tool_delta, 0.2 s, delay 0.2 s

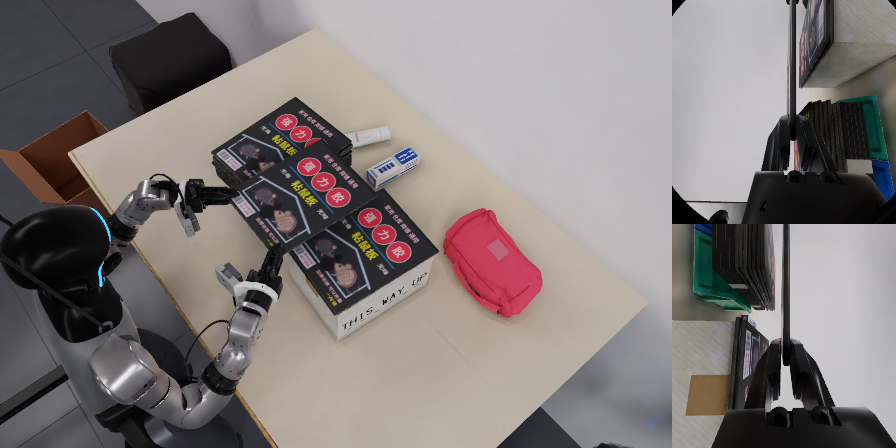R -106 954 569, 27 1 96, 1 -100 1, 7. L -203 955 695, 100 1 1, -1 100 0, 7. Camera 1151, 0 84 55, 100 0 0

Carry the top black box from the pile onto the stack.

R553501551500504499493 L439500459500496500493
